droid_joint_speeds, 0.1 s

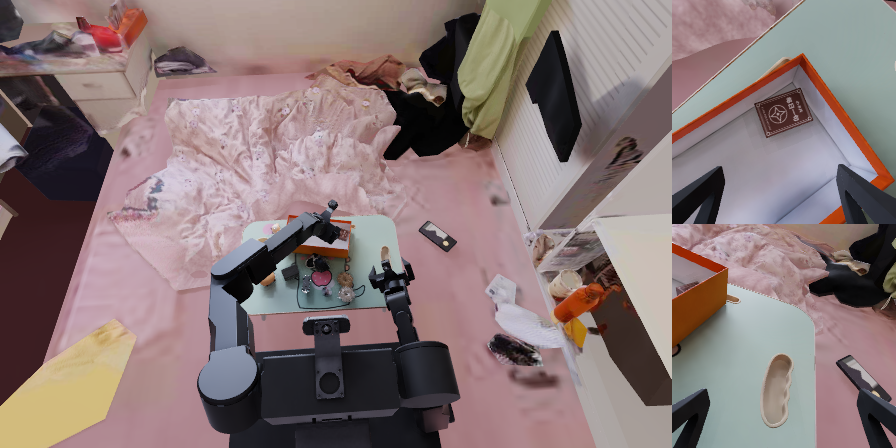R joints 4 11 5 -106 6 2 31, 442 -222 101, 94 1 -34, 12 -95 29, 99. L joints 64 -10 -79 56 70 0 -48, 597 -29 100, 33 -42 -85, -70 -71 8, 71. Camera -150 -9 1304, 54 -3 -84, -7 -100 -1

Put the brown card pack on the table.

[0.00, 0.00, 0.00, 0.00, 0.00, 0.00, 0.00, 0.01, -0.05, 0.29, -0.06, -0.59, -0.10, -0.27, 0.31, 0.28]
